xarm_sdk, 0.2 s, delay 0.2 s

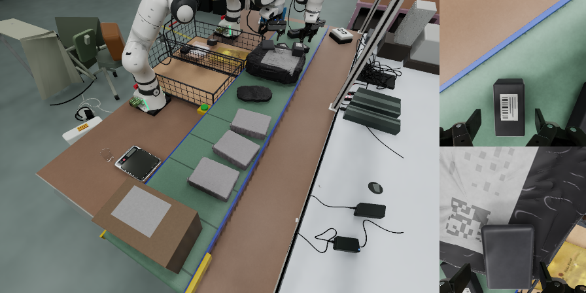R 483 75 288, -9 15 -98, -88 -47 0, 88. L 641 366 190, 0 0 -100, -52 -85 0, 73. Camera 879 -1129 872, -32 51 -80, 85 52 -1
right.set_servo_cartesian([482.9, 75.0, 288.0, 179.8, 10.0, -62.1])
right.set_gripper_position(830)
left.set_servo_cartesian([640.8, 365.8, 189.9, 180.0, -0.1, -31.3])
left.set_gripper_position(685)

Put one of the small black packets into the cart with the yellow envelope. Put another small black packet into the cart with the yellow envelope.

right.set_servo_cartesian([481.2, 79.1, 259.3, 179.9, 10.1, -61.9])
right.set_gripper_position(834)
left.set_servo_cartesian([640.4, 365.9, 156.3, 180.1, -0.2, -31.1])
left.set_gripper_position(682)
